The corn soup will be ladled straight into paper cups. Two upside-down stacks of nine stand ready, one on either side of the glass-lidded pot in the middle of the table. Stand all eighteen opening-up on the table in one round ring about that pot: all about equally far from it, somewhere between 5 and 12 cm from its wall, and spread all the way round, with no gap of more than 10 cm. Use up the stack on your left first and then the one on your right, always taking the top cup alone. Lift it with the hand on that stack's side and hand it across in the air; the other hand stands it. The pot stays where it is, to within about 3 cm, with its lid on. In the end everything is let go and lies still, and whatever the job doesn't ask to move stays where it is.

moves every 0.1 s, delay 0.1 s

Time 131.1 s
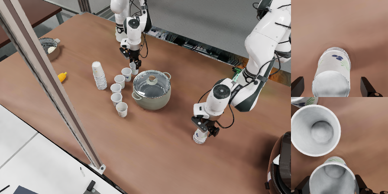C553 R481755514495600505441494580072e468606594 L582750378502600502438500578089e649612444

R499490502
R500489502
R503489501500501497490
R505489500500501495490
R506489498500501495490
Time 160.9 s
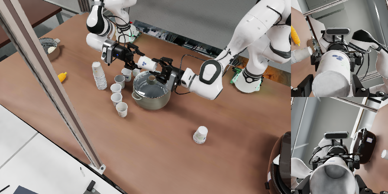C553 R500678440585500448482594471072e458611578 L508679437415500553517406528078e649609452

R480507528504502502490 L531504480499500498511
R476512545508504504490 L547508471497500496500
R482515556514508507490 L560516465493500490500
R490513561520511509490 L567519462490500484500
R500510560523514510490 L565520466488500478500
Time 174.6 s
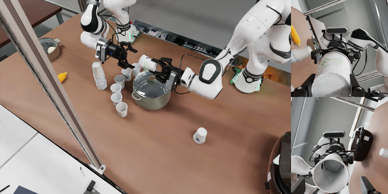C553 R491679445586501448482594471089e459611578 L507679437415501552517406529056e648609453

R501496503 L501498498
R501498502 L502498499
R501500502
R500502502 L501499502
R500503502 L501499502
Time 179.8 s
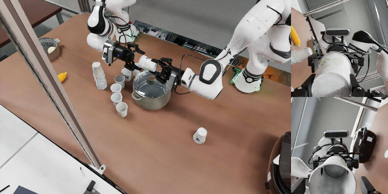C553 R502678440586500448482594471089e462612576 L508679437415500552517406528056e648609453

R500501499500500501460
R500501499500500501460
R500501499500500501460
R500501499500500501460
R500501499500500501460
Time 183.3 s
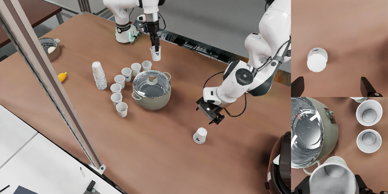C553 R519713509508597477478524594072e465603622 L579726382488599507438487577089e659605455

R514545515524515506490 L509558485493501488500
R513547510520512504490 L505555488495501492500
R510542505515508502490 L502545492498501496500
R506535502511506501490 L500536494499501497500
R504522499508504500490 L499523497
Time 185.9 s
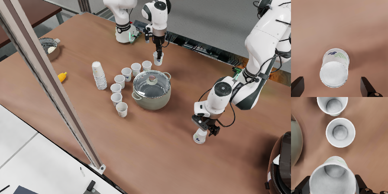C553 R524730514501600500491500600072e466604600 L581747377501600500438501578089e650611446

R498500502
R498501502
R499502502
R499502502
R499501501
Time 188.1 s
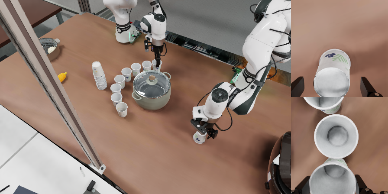C553 R523751515499600498491501600072e465608586 L582757378502600501438500578089e646614441

R508517497 L498507499
R508514497 L498506499
R508512497 L498504498
R508510497 L498504498
R507509497 L498504498
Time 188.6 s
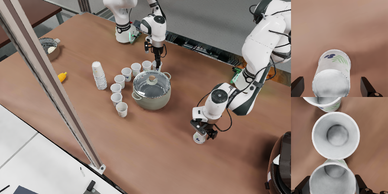C553 R523755516500600499491501600072e465609583 L582758378502600501438500578089e645615441

R506506497 L498504498
R505503496 L499504499
R503500496 L500503500
R502500497 L501502501
R502500497
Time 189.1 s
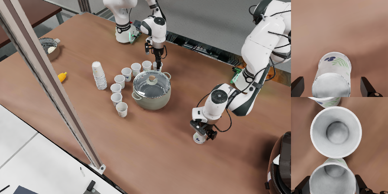C553 R524756515501600499492501600072e465610582 L581759377501600500438500578089e645615440

R502500498 L501499501
R501500499 L501499501
L501498501
L501498501
L501498501
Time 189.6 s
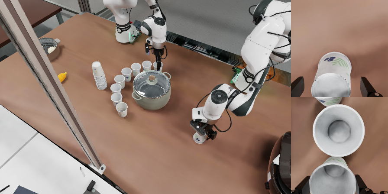C553 R525756514501600500492501600072e465610581 L582759378501600500438500578089e645615440

L501498501
L501498501
L501498501
L501498501
L500498501
L500498501
L500498501
L500498501
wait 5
R499500501500500500517 L500500500500500500460
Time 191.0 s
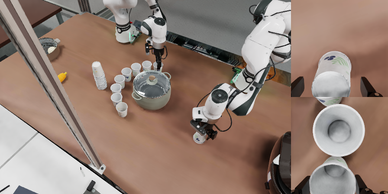C553 R525756514501600500492501600072e465610581 L582759378501600500438501578089e645615441

R499500501500500500517 L500500500500500500460
R499500501500500500517 L500500500500500500460
R499500501500500500511 L500500500500500500460
R499490500 L500500500500500500460
R499480499 L500500500500500500460
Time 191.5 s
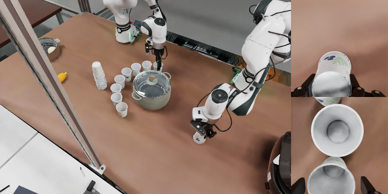C553 R525756515501600500491500600089e465610582 L582759378501600500438501578056e645615441

R498458496497499499500 L500490500500500500460
R496436494495498498500 L500480500
R490423488487493496500 L500456500
R482419483480489495500 L501436502
R474428482475486493500 L496418506502500502490
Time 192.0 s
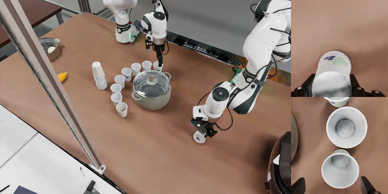C553 R527739510506600494485507599089e465606593 L582752377501600499438501578056e649612445

R468440482472486492500 L491407509503500505490
R464451480470485492500 L478413519508500512490
R464456478470485491500 L467424528513500519490
R466458477470485491500 L459439533517501525490
R468458476471485491500 L456451533519502528490
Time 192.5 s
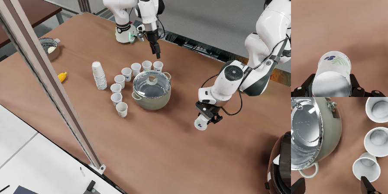C553 R519721499524590464469542585089e462602612 L575720384487599507437486576056e659604457

R469459474471485491500 L453457533519502529490
R471460473471485490500 L451460533518503530490
R474464477475487491500e450501488 L448460535518503530490
R477467479477488492500e455502488 L461470524513502522490
R478468478478488492500e461503491 L461470525512502523490
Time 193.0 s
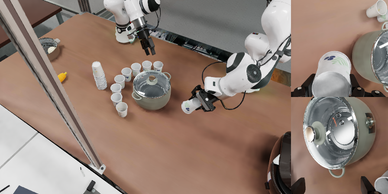C553 R511711491539575447461566565089e453602612 L560707397456586527448451570056e663602461

R480467476478489492500e467503495 L471477516509502517490
R477463469474487490500e470503500 L464473522511502521490
R477457463471484488500e473503503 L457469528513501525490
R474451457467482485500e476503503 L449464534515501530490
R470447452464482484500 L446465537516501531490
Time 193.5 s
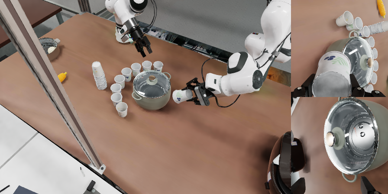C553 R507705482555559441458581542089e446602609 L549698407437567539462430560056e663603461

R465446451464484484500 L445467537516501532490
R464452454467486486500 L443469536516500532490
R470463456471487489500 L441472534516500532490
R476473455473487492500 L440474532517499532490
R479482451477488495500 L439476530515499530490
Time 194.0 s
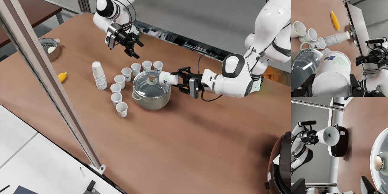C553 R496685468578516440475597494089e445604603 L531686424420531551492410542056e660603460

R480487447480489496500 L439478527514499527490
R484492445485492498500 L442481523510498522490
R487493445489495499500 L444481518507498517490
R494497453493498501500 L451483509504498513490
R499497462495500501500 L458485503502497510490
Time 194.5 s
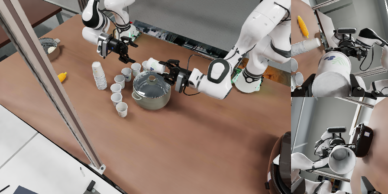C553 R492679453586502450482594472089e458608585 L516681438417507555511405529056e653606456

R498496474497502499500 L468489494500497508490
R495494483499503498500 L475493489500496507490
R491493489500504497500 L480494486500496506490
R489493491500504497500 L481495486500495506490
R489493492500504497500 L482495486500496506490
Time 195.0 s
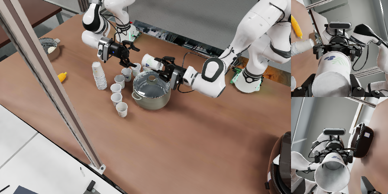C553 R494680448587503451480593470089e463611579 L512680440417504555514405528056e650607455

R490493492500504497500 L482495486499496506490
R492495493500503497500 L484497489499497504490
R495497495 L488499492500498503490
R498498498 L493500496
L497500499
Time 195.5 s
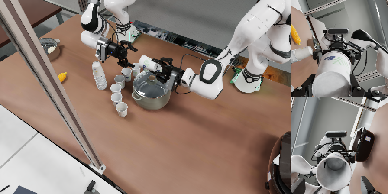C553 R492678446585500448482594471089e462611578 L508679437415500552517406529056e648609453

hold
L502498501
L503497501
L503498501
L503498501
R506501496 L503498502
R511501493 L503498501
R516502489 L503498502
R518504487 L503498502
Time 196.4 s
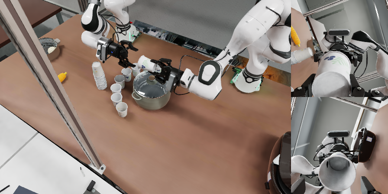C553 R494677445586498448484594470089e463611578 L507679437415500552518406529056e647609452

R518506485 L503498501
R518507485 L503499501
R516507486 L503500501
R514507487 L503501501
R510507490 L503502501
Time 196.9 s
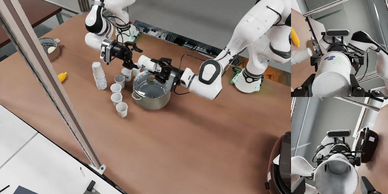C553 R500677442586498449484594470089e465613576 L507678437415500552518406529056e648609453

R506506493 L502501501
R503506495
R502505496
R502505496
R502505496
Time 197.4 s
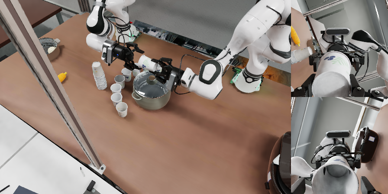C553 R501677441586498449484594470089e466613575 L508679437415500552518406529056e648609453

R502505497
R501504497
R500502498
R498501499
hold
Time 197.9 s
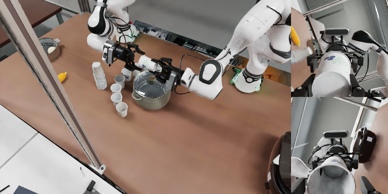C553 R502679440586500448482594471089e466613575 L508679437415500552517406529056e648609453

hold
hold
hold
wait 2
R501499501500500500460
R501499501500500500460
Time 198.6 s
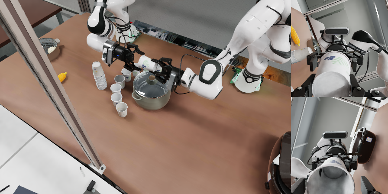C553 R501679440585500448482594471087e466614575 L508679437415500552517406529056e648609453

R501499501500500500460
R501500501500500500460
R501500501500500500460
R501500501500500500460
hold
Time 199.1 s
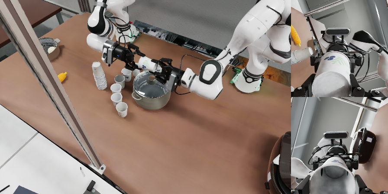C553 R501678440585500448482594471072e467614575 L508679437415501552517406529056e648609453

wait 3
L500499501500500500534
L500498501500500500534
R492500506 L503499499500500500534
R483501511 L507500496500500500524
R484501532500498504490 L515503490500500499511
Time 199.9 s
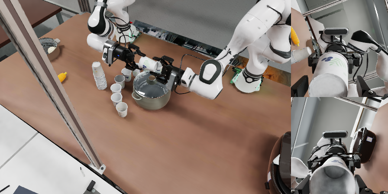C553 R501678440585500448482594471072e465613577 L508678437415500553518406528090e649608453

R488500554500496508490 L523505484
R503498567499491515490 L534506477500498500500
R517493573498488520490 L542507473501496500500
R528492571497486524490 L542508471502493502500
R532493566497485526490 L538507471503490504500
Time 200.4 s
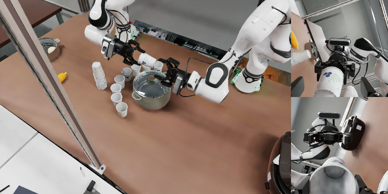C553 R502682456588521457464589470072e459607587 L516677429413496549519405526089e651608453

R534498561498484526490 L530506472503488506500
R534502557498484526490 L523505473503487506500
R533508553499484527490 L517505475503488506500
R532512551499484528490 L514504476502489505500
R531516548499484529490 L512504477501490505500
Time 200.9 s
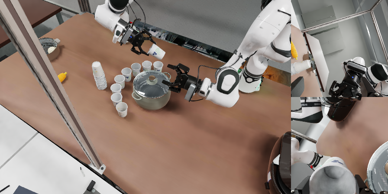C553 R516685475581552475442571460072e449603602 L523677419408487538522405522089e654607453

R530518546499484529490 L510504478501492504500
R529522544499484529490 L509505482500494503500
R527525543499484529490 L507506484499495502500
R525529540499484529490 L505507488499496501500
R523532537499484529490 L503508492499497501500
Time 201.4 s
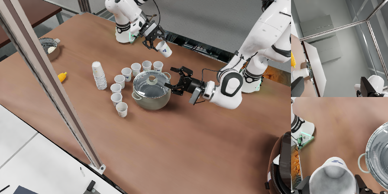C553 R530693491559580490429546446072e451603605 L526676414407484533524405522089e655607452

R520538531499485530490 L503508494
R518544527500485531490 L502508495
R515550521501485531490 L502509494
R513553516501484532490 L502509494
R509555508501485530490 L502509495
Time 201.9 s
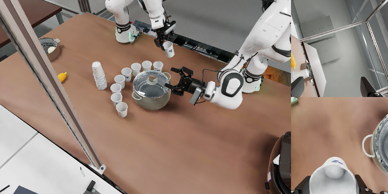C553 R539707504529596497429519432072e460603602 L526676414407483532525406522089e655607452

R507557504501487528490 L501507496
R502555499502490523490 L500505498
R499552497502493518490 L499502499
R495541494502496513490
R492531493501498509490
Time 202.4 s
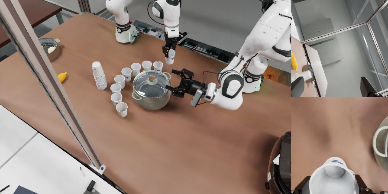C553 R544726508505600500436503423072e473607595 L527678413406483530524406523089e655607451

R492517492500499506490 L499499500
R492507493499499504490 L499499500
R492501493499499503490
R492500494499499503490
R492500494500499503490
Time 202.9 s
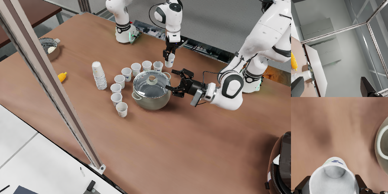C553 R544731507503600500436502423072e477608592 L527678413406483531524406523089e655607451

R492500495500499503490
R493500496500500503490
R493501497
R494501498
R497501499
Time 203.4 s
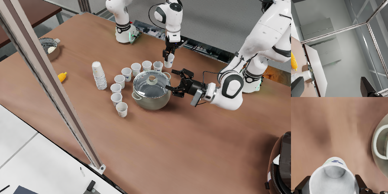C553 R542730506500600499437500422072e477608592 L527678413406483531525406523089e655607451

hold
hold
R502502500
hold
hold
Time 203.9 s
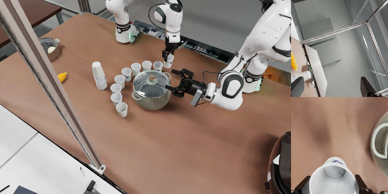C553 R542731506499600500437500422072e477609591 L527677413406483531525406523089e655607451

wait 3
R501507501
R502515501
R504529500
R506541499
R507547499
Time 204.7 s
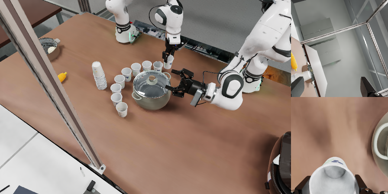C553 R542736506498600500437499422072e480610589 L527677413406483531525406523089e655607451

R506548500
R505540502
R504531502500501497490
R503521503500501496490
R503515503500501496490
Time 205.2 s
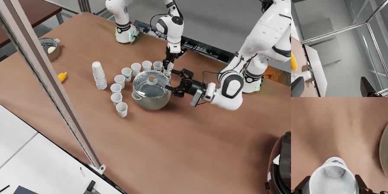C553 R543750505496600500437498422072e486615585 L526678413406483531525406523089e655607451

R503512503500500496490
R502512504500500496490
R502513504500500496490
R501513504501500497490
R500510504501500497490
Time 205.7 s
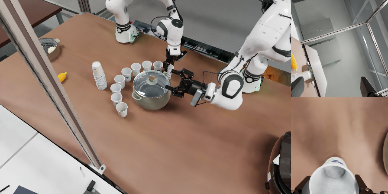C553 R543754505497600500436498423072e488616583 L526678413406483531525406523089e654607451

R501507503500499497490
R502503502500499496490
R502502502500499496490
R502502502500499496490
R502502502500499496490
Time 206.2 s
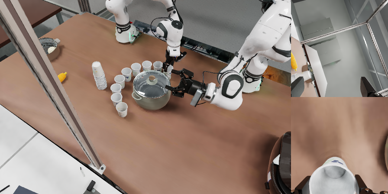C553 R543755505497600500436498423072e489617583 L526678413406483531525406523089e654607451

R501502503500499497490
R499502504
R499502504
R499502504
R499502504500500499517 L500500500
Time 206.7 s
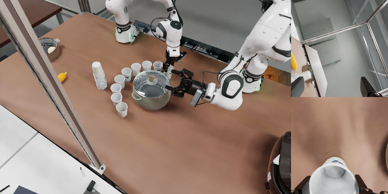C553 R544756505499600500437500422072e489617582 L526678413406483531525406523089e654607451

R499502504500500499517
R499502504500500499517 L500499500
R499501504500500499511
R499490504
R500478502
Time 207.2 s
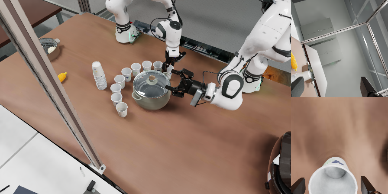C553 R544757505500600500437500422089e488616583 L526677413406483531525406523089e654607451

R494453500 L500500500
R487431500
R464420496500501501500
R444416492500502502500
R425427490500508502500
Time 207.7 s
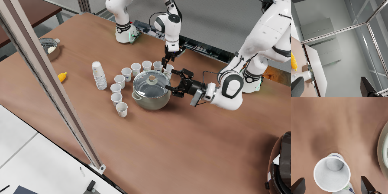C553 R539739503502600500436501423089e480611588 L526677413406483531524406523089e654607451

R414440491500513502500
R409452492500519502500
R409460492501523503500
R411465493501526503500
R413467492501527503500
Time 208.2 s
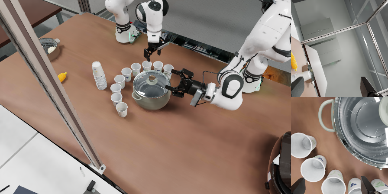C553 R509721496502600500420502439089e463605596 L526677413406483531524406523089e654607451

R413469491500528503500
R413471491500528503500
R412473491500528503500
R412474492501528503500
R411476491501529503500
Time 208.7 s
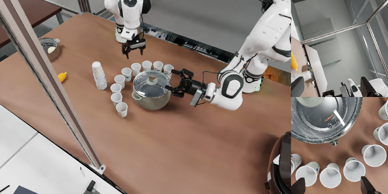C553 R478713490503600500405503469089e453603601 L526677413406483531524406523089e654607451

R411477489501529503500
R410478487501529504500
R410479485502529504500
R414482485502526504500
R417487484503523504500
